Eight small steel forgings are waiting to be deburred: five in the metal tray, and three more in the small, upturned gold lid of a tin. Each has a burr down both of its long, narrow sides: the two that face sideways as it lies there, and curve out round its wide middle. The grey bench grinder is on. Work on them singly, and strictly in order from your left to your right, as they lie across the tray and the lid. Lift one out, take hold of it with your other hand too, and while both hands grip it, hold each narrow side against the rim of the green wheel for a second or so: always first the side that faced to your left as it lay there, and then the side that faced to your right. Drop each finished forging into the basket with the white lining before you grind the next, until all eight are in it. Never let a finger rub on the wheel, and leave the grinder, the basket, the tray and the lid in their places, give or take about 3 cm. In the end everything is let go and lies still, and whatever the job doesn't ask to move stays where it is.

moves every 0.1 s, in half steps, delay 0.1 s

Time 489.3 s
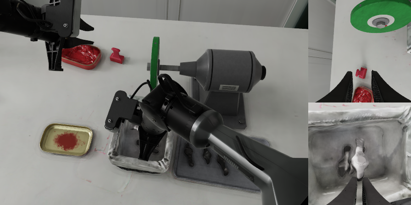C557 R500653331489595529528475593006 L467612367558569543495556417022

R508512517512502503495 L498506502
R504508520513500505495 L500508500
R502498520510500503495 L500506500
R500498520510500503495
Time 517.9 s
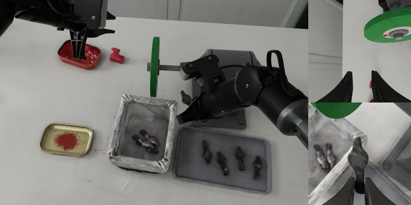C557 R525643339466588531583513554012 L478611375559567546491562422022

R496426543528478501490 L521494508
R497424551530474499490 L521494510506500499500
R498436542524478500490 L519494508
R497436549526476497490 L519494508506500499500
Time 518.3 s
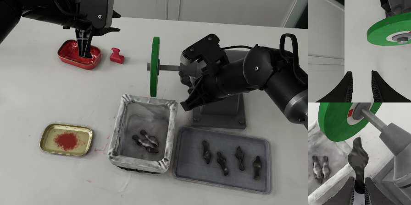C557 R524633347462584539575503566012 L481611376559566547491563423022

R496436557528474495490 L521494508
R497446547522478498490 L519494506
R497446553524478496490 L519494506506500499500
R496446563528474495490 L519494506506502499500
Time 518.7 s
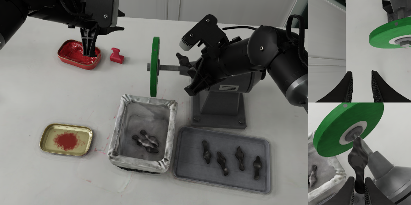C557 R524627356458580544566493575012 L483611377559565547491564424022

R497452553524478496490 L517494506
R500454556526478495490 L517494506
R499452564529474493490 L519494506506500499500
R499458552523480494490 L517494504
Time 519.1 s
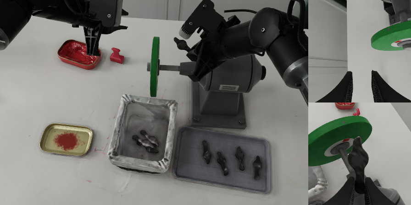C557 R523623366456576548555481581012 L485611377559565548490565424022

R502458554527478493490 L519494504
R502456560529474491490 L519494506506500497500
R495456565535468488490 L519492506506502497500
R486462558535464486490 L519492508506502497500
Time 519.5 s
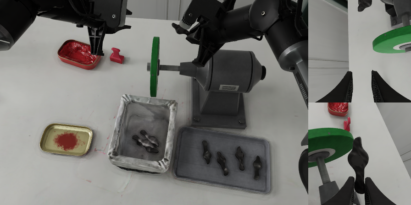C557 R523620376453571552542466584012 L487611378559564548490566425022

R468470541531462487490 L521492506506502497500
R458476526527462487490 L522492504506502497500
R465478512519472492490 L518492502
R464478504516476494490 L516492502
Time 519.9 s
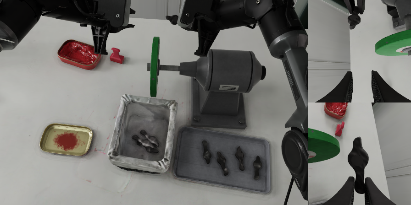C557 R520620385449568553522451584012 L489611379560563549490567426022

R462476500514478497490 L514492503
R464476498514478499490 L512492503
R468478497512480499490 L512492503
R478476496510486501490 L510494503
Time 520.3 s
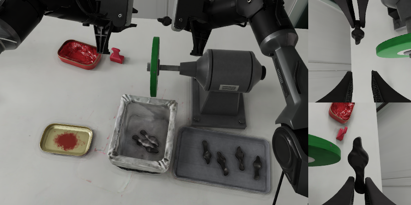C557 R515621386445567550511446583012 L490611379561563549489567427022

R479474496508488501490 L510494503
R479474494508488501490 L510494501
R475474494510486499490 L510494501
R473476495510486499490 L510494503504500500500
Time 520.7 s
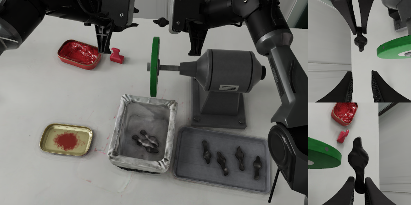C557 R513621386444566549505443582012 L491610379561563549490567427022

R479476494508490501490 L510494503
R487474493506492503490 L508494501
R491472493504496504490 L508494501
R491472495504496504490 L506494501
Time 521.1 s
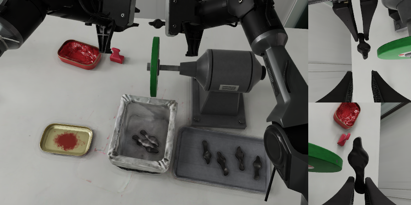C557 R511622386442566548500441581012 L491610379561563549489567427022

R491474495 L506494501
R493474495 L504496502
R495478494 L504496502
R497482494
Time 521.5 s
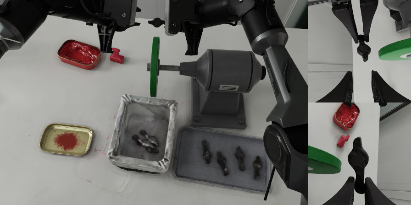C557 R510621386441565548500441581012 L492610379561562550489568427022

R498486496
R500488498
R500490498
R500492498
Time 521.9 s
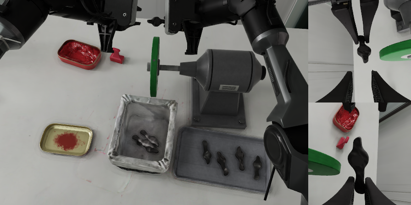C557 R510619386441565548500441580012 L492610379561562550490568428022

hold
hold
hold
hold
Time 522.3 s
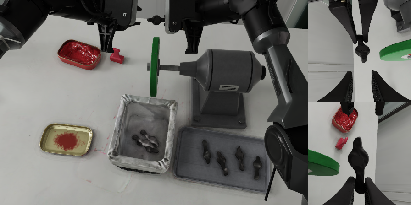C557 R510618386441564548500440580012 L492610379561562550490568428022

hold
hold
hold
hold
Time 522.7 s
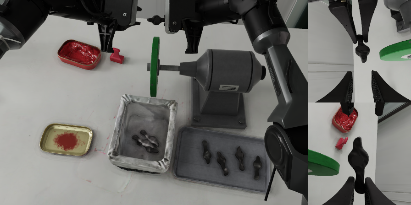C557 R510618386441564548500440580012 L492610379561562550490568428022

hold
hold
hold
hold
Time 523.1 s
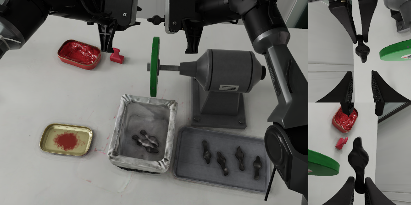C557 R510618386441564548500440580012 L492610379561562550490568428022

hold
hold
hold
hold
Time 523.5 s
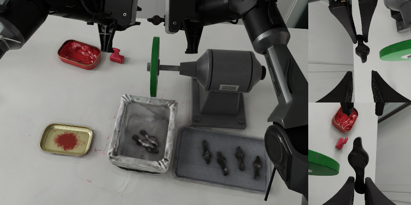C557 R510618386441564548500440580012 L492610379561562550490568428022

hold
hold
hold
hold
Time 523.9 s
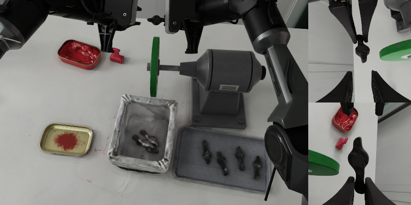C557 R510618386441564548500440580012 L492610379561562550490568428022

hold
hold
hold
hold
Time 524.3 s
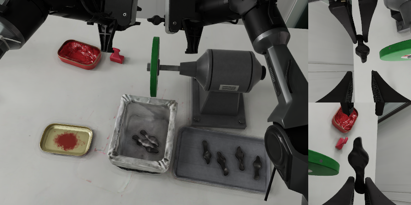C557 R510618386441564548500440580012 L492610379561562550490568428022

hold
hold
hold
hold
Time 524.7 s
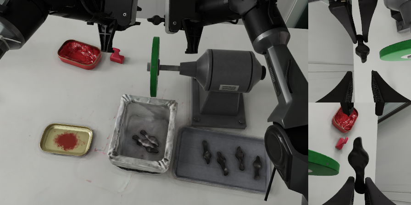C557 R510618386441564548500440580012 L492610379561562550490568428022

hold
hold
hold
hold
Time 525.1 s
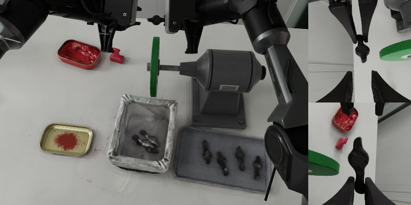C557 R510618386441564548500440580012 L492610379561562550490568428022

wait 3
L509510507506498499500
L520520516510498499500
L526528521512496499500
L526534521512496501500
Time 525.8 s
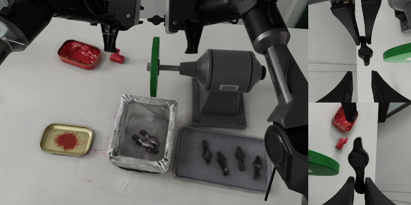C557 R510618386441564548500440580012 L494610381561560553491571430022

L522532518510496501500
L518526514510498501500
L509518507506498501500
L502512504
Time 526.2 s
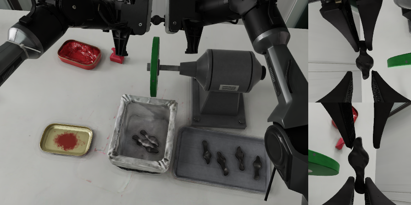C557 R510618386441564548500440580012 L498615384560556557492575434022

L500508500
L498508500
L498508498500500500478
L498508498500500500478
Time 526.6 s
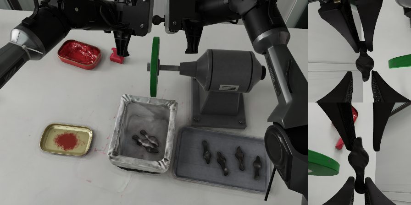C557 R510618386441564548500440580012 L498615384559556558492576435016

L500504500500500500491
L500502498500502500493
L500500498500502500493
L498502498500502500493
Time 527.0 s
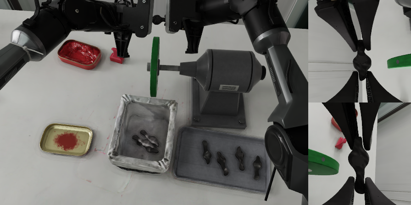C557 R510618386441564549501440580011 L498616384559556558493576435008

R498514502498500502490 L498514502498502502493
R498524504 L498524504
R498526504 L498524504496502504493
R498524504498502504490 L498522504
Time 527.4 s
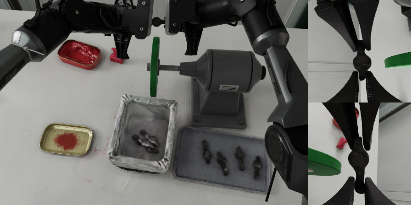C557 R510621386441565548501441581011 L498618384559557557492575434008

R498520504 L500518504
R500518504 L498516504498502504493
R501514506 L500514504
R501512506500500502490 L500512504
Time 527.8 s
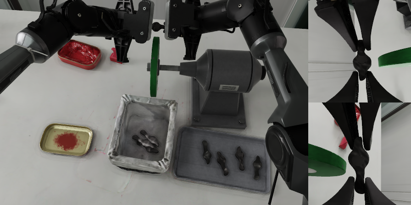C557 R510625386440564547503443582011 L498622384559558556490574433008

R498514504 L500512504
R498514504 L498512504
R498512504 L498512504
R498508504 L500506504
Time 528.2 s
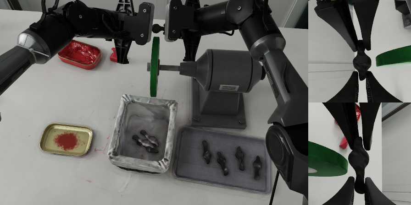C557 R510626386440564547503443582011 L498623385559559556490574433008

R498506502 L500504504
R498506502 L500506504
R498504502 L500504504
R498502502 L500502502
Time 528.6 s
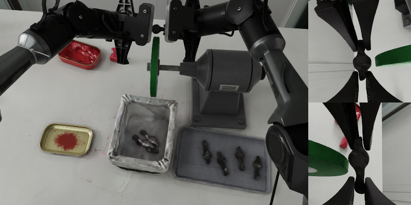C557 R510627386440564547503443582011 L498623385559559556490574433008

hold
hold
hold
hold
